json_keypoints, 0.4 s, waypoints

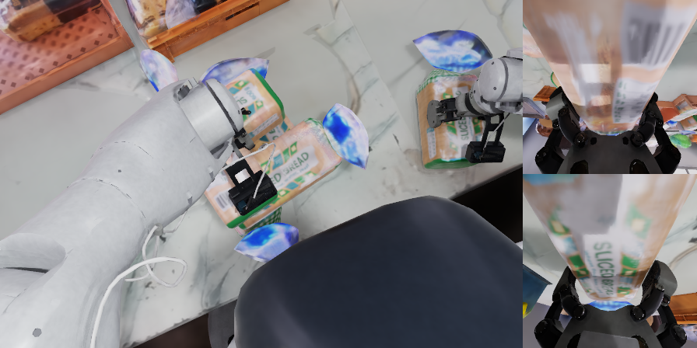R 284 -495 87, 1 0 -100, 39 92 0, 120. L 377 33 299, 4 -2 -100, -17 98 -3, 109. Camera 193 28 1072, 15 -7 -99, -41 -91 0
{"right": {"points": [282.2, -494.5, 206.9, 256.7, -559.1, 86.7, 310.4, -430.3, 87.1]}, "left": {"points": [371.4, 35.6, 419.1, 365.4, 96.7, 297.5, 387.9, -30.2, 301.0]}}

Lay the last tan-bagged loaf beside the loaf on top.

{"right": {"points": [282.8, -494.9, 205.2, 264.4, -541.2, 85.2, 302.6, -449.2, 85.2]}, "left": {"points": [370.3, 36.1, 416.4, 363.5, 103.4, 295.0, 387.9, -34.6, 298.1]}}
